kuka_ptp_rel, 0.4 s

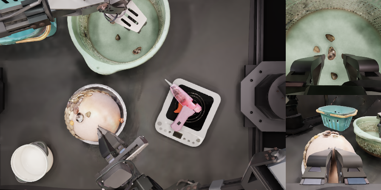R joints 35 29 12 -86 76 130, -86 21 140, 72 66 -21, 68 -74 0, 2. L joints 22 41 -23 8 64 -35, 230 -34 43, 12 -10 -99, -62 -79 0, 31. Camera 22 -132 689, -3 8 -100, 0 -100 -8

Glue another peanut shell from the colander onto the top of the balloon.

R: GRIP(2.1)
L: PTP_REL {A1 0.00, A2 0.76, A3 0.39, A4 0.09, A5 -1.06, A6 -0.15}
L: GRIP(32.2)
